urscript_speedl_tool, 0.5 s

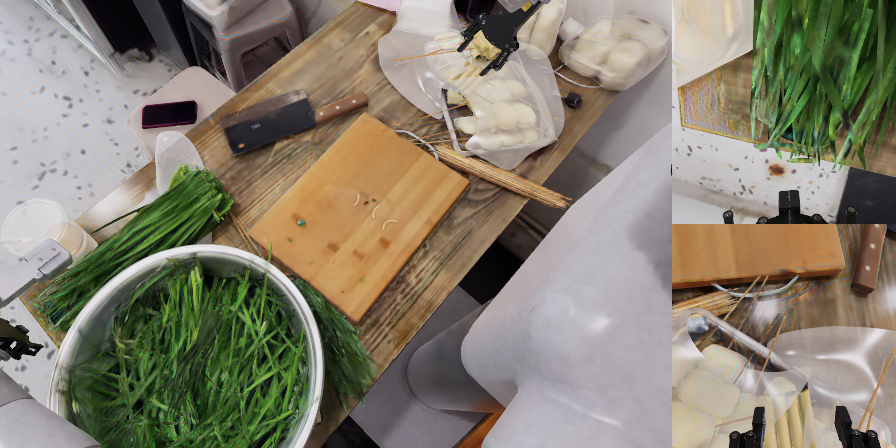R 262 631 602, -50 84 -22, -64 -19 74, 56. L -500 685 100, -23 96 17, 78 29 -56, 0. Camera 751, 0 92 38, 100 0 0

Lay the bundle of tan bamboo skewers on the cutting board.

speedl(in_tool([0.083, -0.173, 0.017, -0.74, 0.46, 0.55]), a=5) # right
rq_move(73) # right
speedl(in_tool([0.000, 0.000, 0.000, 0.00, 0.00, 0.00]), a=5) # left
rq_move(255) # left
